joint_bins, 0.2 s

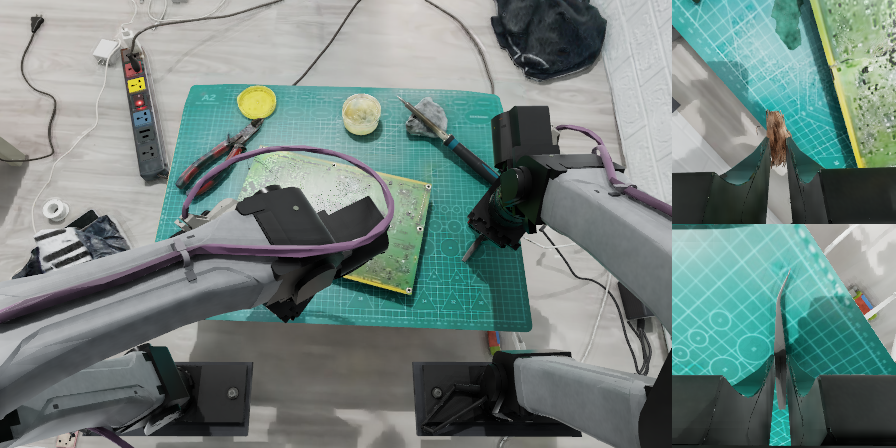R joints 2 81 40 -34 14 41, 237 -240 16, 25 -23 -94, -65 -76 1, 8. L joints -58 83 55 -70 -18 -114, 128 65 70, 19 28 -94, 81 -58 -1, 11. Camera 15 -1 622, 37 0 -93, 0 -100 0

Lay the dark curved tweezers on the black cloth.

129 123 139 108 128 129 0 152 130 137 135 125 172 0
